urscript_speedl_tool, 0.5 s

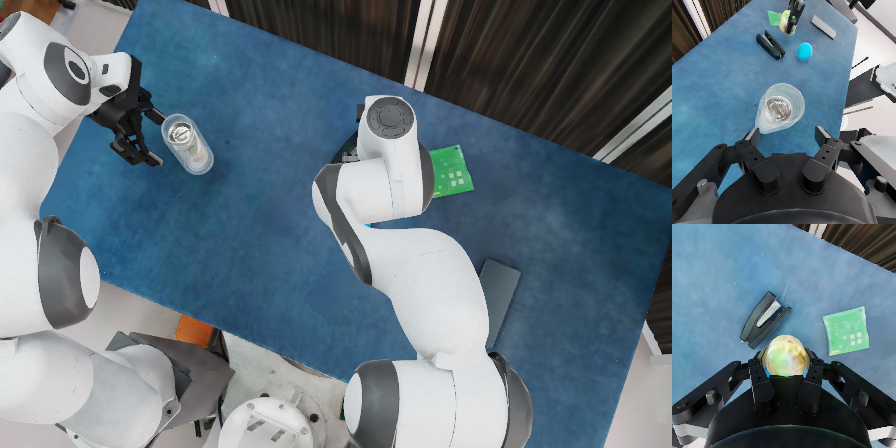R 68 1391 371, -1 100 2, 100 1 -2, 56. L -324 1303 403, 51 82 -26, 4 -33 -94, 85. Camera 1473, -1 98 19, 100 1 0

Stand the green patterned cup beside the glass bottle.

speedl(in_tool([-0.007, -0.131, -0.013, 0.01, 0.00, 0.71]), a=5) # right
rq_move(208) # right
speedl(in_tool([0.000, 0.000, 0.000, 0.00, 0.00, 0.00]), a=5) # left
rq_move(1) # left
